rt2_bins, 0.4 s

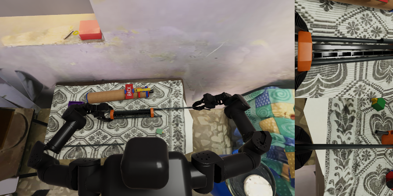R 400 -365 53, 0 62 -78, 100 0 0, 12. L 374 239 29, 0 -54 -84, -100 2 -1, 68. Camera 72 -13 1153, 35 -1 -94, -4 -100 -1

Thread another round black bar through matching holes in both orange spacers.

0 128 174 129 128 127 127 255 128 143 128 128 128 128 115
